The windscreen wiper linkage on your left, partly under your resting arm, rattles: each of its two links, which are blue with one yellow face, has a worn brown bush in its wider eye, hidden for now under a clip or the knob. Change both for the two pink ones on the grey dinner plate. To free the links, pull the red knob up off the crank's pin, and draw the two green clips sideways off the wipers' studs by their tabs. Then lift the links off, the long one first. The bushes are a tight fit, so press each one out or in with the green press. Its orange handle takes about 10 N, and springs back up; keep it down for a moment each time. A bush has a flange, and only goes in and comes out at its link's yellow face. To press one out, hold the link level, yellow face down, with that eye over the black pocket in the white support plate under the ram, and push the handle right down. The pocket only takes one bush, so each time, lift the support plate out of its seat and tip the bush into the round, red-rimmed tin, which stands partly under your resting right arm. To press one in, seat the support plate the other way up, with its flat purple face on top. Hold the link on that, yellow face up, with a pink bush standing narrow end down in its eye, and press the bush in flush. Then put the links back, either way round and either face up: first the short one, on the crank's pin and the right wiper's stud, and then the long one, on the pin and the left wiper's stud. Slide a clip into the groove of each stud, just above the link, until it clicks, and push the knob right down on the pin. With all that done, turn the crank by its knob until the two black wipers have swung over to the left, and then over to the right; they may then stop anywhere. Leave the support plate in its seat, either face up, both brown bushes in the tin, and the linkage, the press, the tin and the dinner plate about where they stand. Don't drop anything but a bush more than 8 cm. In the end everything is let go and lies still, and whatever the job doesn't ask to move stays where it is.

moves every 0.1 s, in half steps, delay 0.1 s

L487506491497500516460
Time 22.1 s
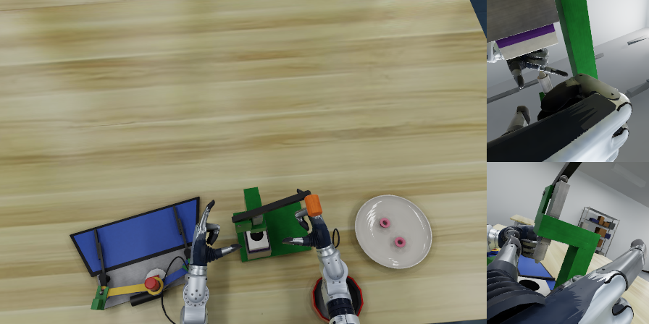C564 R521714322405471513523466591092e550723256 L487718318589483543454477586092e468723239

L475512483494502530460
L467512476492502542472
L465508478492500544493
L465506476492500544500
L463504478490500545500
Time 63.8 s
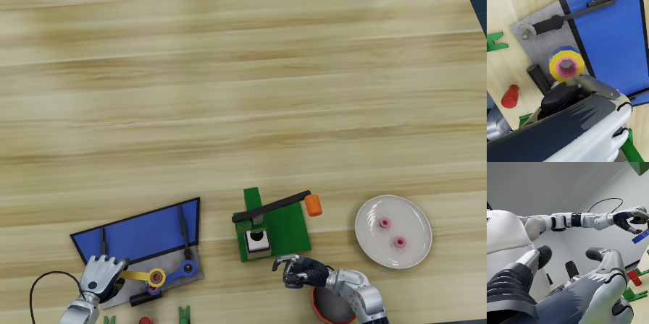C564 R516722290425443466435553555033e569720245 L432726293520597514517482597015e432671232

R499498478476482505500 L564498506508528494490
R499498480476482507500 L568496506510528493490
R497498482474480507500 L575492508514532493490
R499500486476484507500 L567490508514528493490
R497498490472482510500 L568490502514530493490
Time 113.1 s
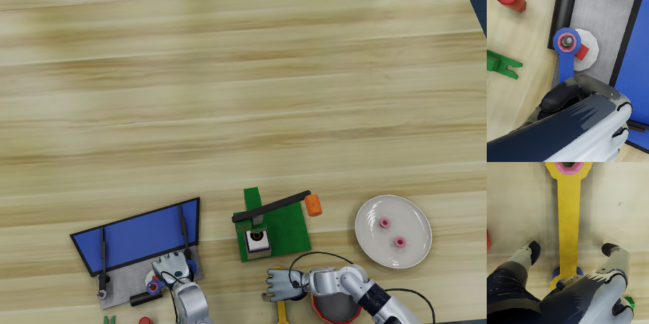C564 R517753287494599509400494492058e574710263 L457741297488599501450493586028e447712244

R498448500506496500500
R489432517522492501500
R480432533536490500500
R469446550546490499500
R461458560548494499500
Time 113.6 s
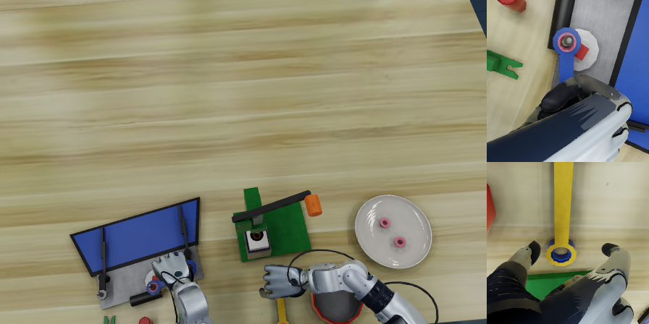C564 R515743290493597522401496487058e575708265 L457741297488599501450493586028e447712244

R472478544532496500500
R480476537532498502500
R484470535538496504500
R480454537548494507500
R484446537551496511500
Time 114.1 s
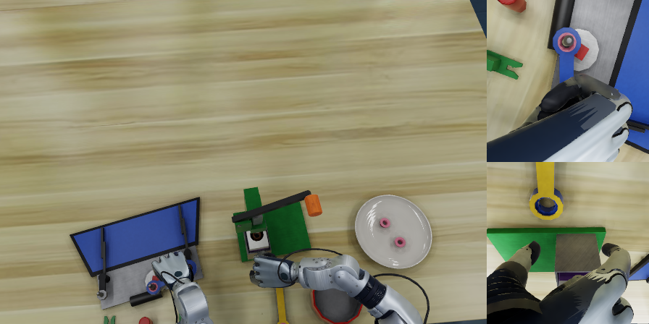C564 R509736299491587548402499482058e572708268 L457741297488599501450493586028e447712244

R488460533541498510500
R494478528528502506500
R495492522520504505500
R493496518518502505500
R491498517518502505500
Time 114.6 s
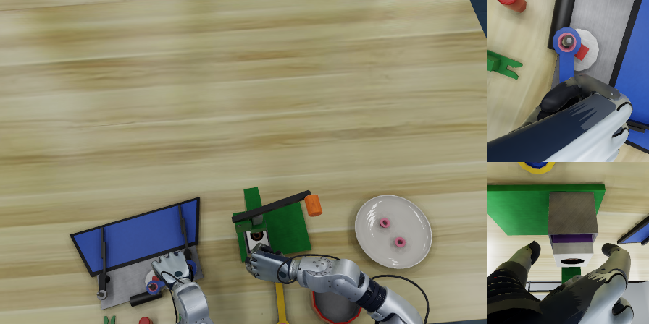C564 R507730305486573567402498481058e572708267 L457741297488599501450493586028e447712244

R493498516518502503500e504492504
R497500510510502501500e506490506
R500502506
hold
hold
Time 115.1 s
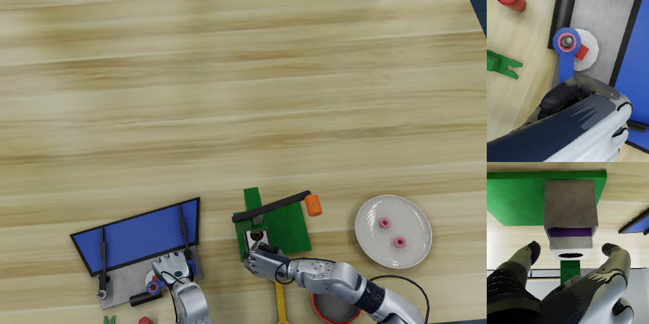C564 R506730307485567572402498482058e573707267 L457741297488599501450493586028e447712244

hold
hold
R498502506
R497506510
R496508508
R497508510502500500500
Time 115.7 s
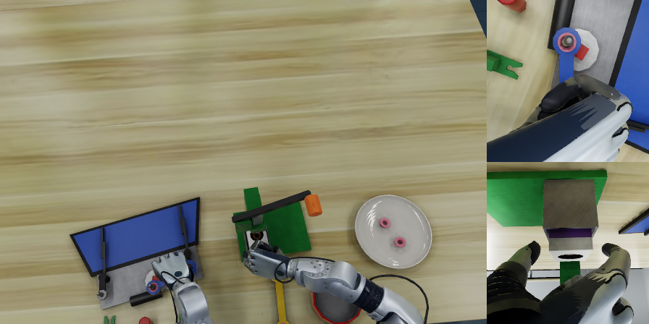C564 R506731308485567572402498482058e572707268 L457741297488599501450493586028e447712244

R497510510e503486512
R496506508e505482514
R498510508
R496512506
R498510508
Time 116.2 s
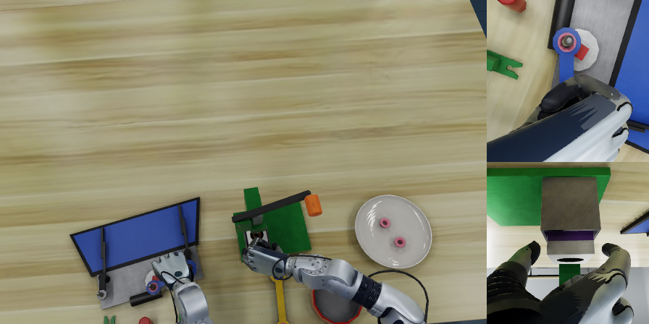C564 R505733310485567573402498482058e572705270 L457741297488599501450493586028e447712244

R497508510
R497508512e499484514
R497506510e501480516
R500504504
R500506496
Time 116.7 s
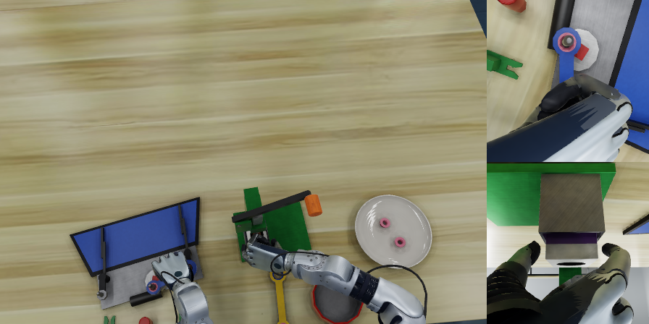C564 R505734312485566574402499482058e572703272 L457741297488599501450493586028e447712244

hold
hold
hold
R500500502502502500460
R500500502500502500460
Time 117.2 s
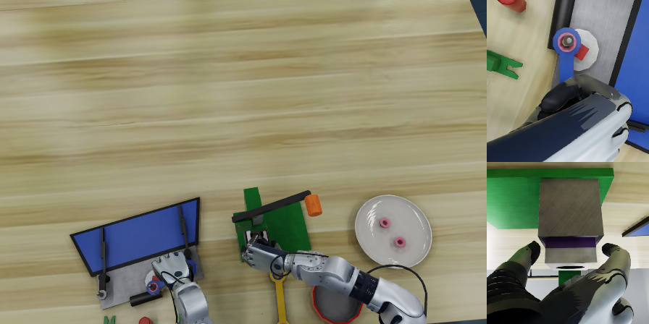C564 R505735312485566573402498482052e572703272 L457741297488599501450493586028e447712244

R500500502500500500460
R500500500500500500460
R500500500500500500460
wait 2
R500490500
R500482500
R500474498
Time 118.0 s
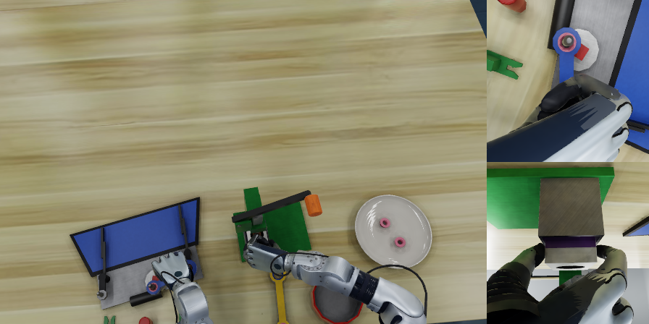C564 R505734312486567573402498482045e572703272 L457741297488599501450493586028e447712244

R500470498
R501476478
R504486460
R505492450e525492483
R503492452e523490485
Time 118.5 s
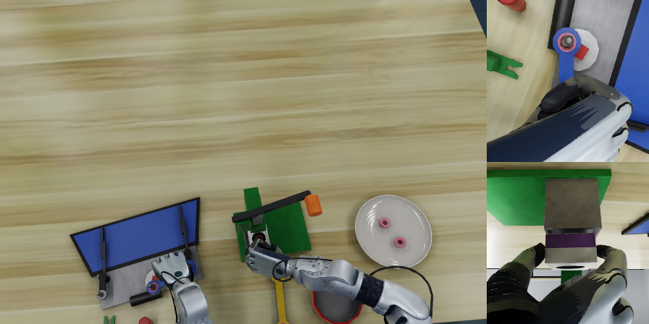C564 R506731307487567573401499483045e574702271 L457741297488599501450493586028e447712244

R504496458
R498496468
R503494478498504504490
R503490482494508506490
R505488482494510508490
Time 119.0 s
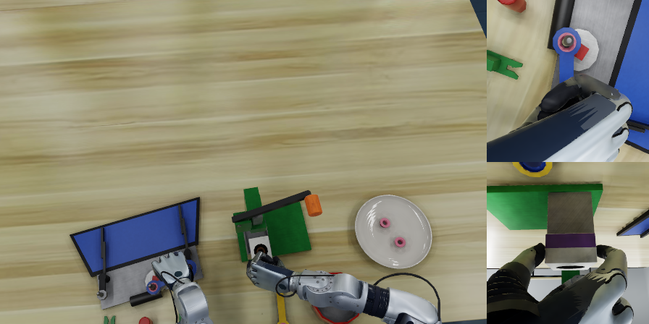C564 R507730301487567573401498484045e578701268 L457741297488599501450493586028e447712244

R503486484495510510490
R505488486494510508490
R505486486494508508490
R503488488494508506490
R502492492496504504490
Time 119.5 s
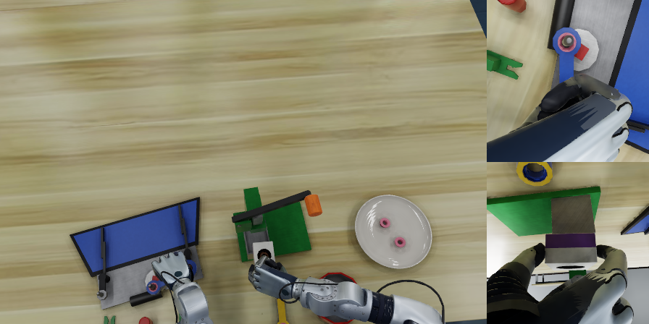C564 R508729297489570571401493491045e579701266 L457741297488599501450493586028e447712244

R500496496
R500498496
hold
R498498496
R500498498
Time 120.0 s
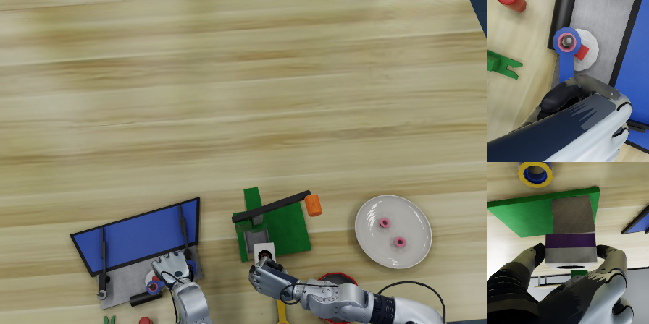C564 R509728297489570570401492493045e580701265 L457741297488599501450493586028e447712244

hold
hold
R516490499492512508490
R532482500485524515490
R539476514479534521490
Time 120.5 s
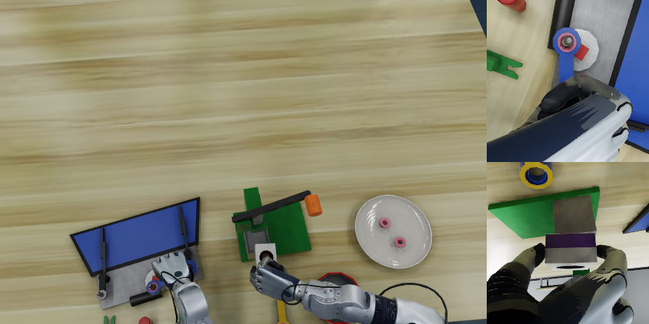C564 R510727296490572569401489497045e581701264 L457741297488599501450493586028e447712244

R531476524479536523490
R526482529475534521490
R523488525473534520490
R525494519469532518490
R529498512465530516490
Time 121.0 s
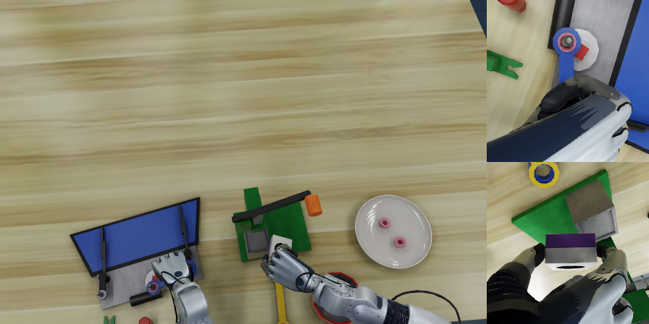C564 R516723300494582557406476524045e584699260 L457741297488599501450493586028e447712244

R532500504463526516490
R536500498463526516490
R540502492463524518490
R539498486463522518490
R541498480463522520490
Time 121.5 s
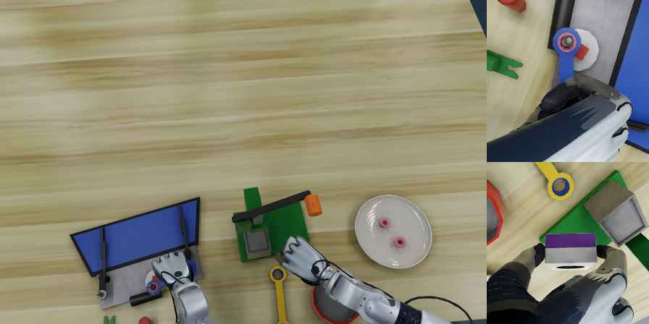C564 R524724300493594533417476550045e587696256 L457741297488599501450493586028e447712244

R541498476463522520490e522474459
R540500472463522522490e520470455
R540498470467520522490
R542498466467520520490
R540500464467520520490
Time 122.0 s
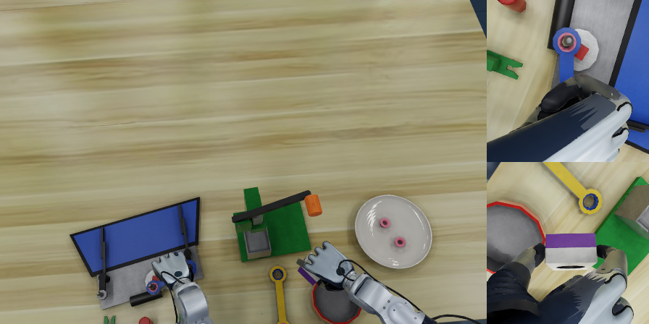C564 R535726293483598506431483570045e592688247 L457741297488599501450493586028e447712244

R536498460467520522490
R536500458467522522490
R534498460469524520490
R526494467475522517490
R515490481483518515490e507528444
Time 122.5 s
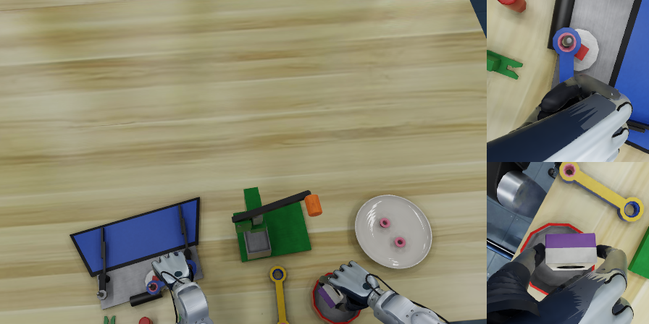C564 R544728282472594483444498583045e592669243 L457741297488599501450493586028e447712244

R510492495489526527490e535592400
R511524473472530532490e539614402
R521554447454532535490e527606414
R522550457456534538490e523604417
R522548461458538540490e519606413
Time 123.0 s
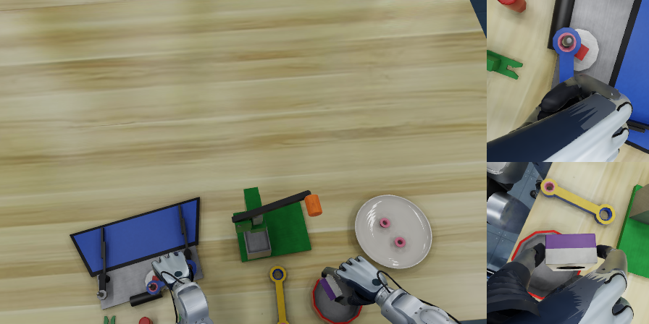C564 R544722286452587490456486589045e591665243 L457741297488599501450493586028e447712244

R520548461458538540490e517610405
R520544465460536540490e514616393
R510512497482532537490e511624377
R495466554516528539490e506626363
R496460564522528539490e500628356
